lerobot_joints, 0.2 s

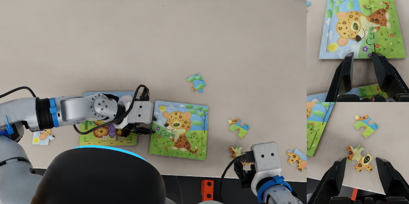R joints -65 -125 123 -38 73 -13 -1, 162 -258 31, 62 17 -77, 29 -96 1, 49. L joints -58 52 -72 -19 -49 27 -22, 215 -19 14, 1 -75 -66, -100 -2 1, 29. Camera 64 -44 672, 31 4 -95, 14 -99 0
{"right_j1.pos": -64.9, "right_j2.pos": -125.0, "right_j3.pos": 123.4, "right_j4.pos": -37.5, "right_j5.pos": 72.7, "right_j6.pos": -12.8, "right_j7.pos": -0.6, "right_grip.pos": 60, "left_j1.pos": -58.0, "left_j2.pos": 52.4, "left_j3.pos": -72.2, "left_j4.pos": -18.5, "left_j5.pos": -48.5, "left_j6.pos": 27.4, "left_j7.pos": -21.7, "left_grip.pos": 36}

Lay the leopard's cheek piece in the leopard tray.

{"right_j1.pos": -57.2, "right_j2.pos": -122.4, "right_j3.pos": 123.5, "right_j4.pos": -44.7, "right_j5.pos": 77.9, "right_j6.pos": -19.8, "right_j7.pos": -14.7, "right_grip.pos": 59, "left_j1.pos": -57.7, "left_j2.pos": 52.7, "left_j3.pos": -73.1, "left_j4.pos": -18.4, "left_j5.pos": -48.5, "left_j6.pos": 28.7, "left_j7.pos": -21.6, "left_grip.pos": 37}
